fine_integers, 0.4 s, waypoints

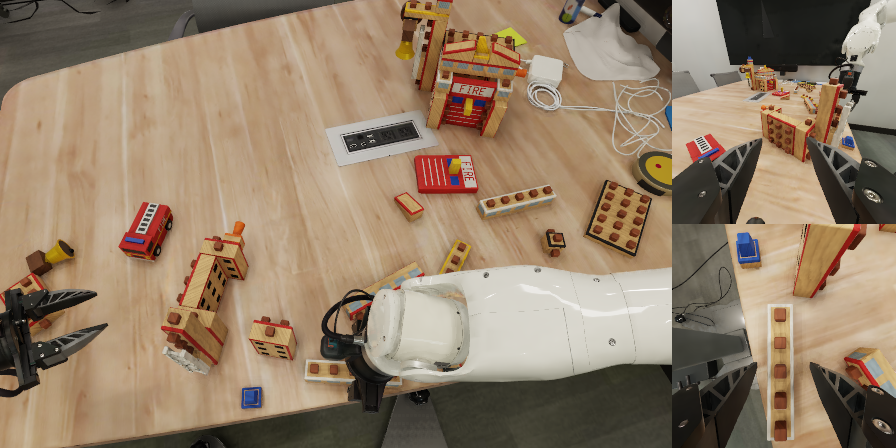R 304 -114 42, 8 24 -97, 95 -30 0, 60. L 457 256 142, 24 -94 -26, -97 -25 1, 54. Camera 171 -46 744, 50 -12 -86, -24 -97 0
30354,-11409,4206,-23984,-17600,-3182,6045,45674,25586,14213,16088,-12365,12292,5361

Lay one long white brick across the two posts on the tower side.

30255,-10973,1606,-23941,-17581,-3145,5902,45699,25524,14293,16097,-12359,12299,5418
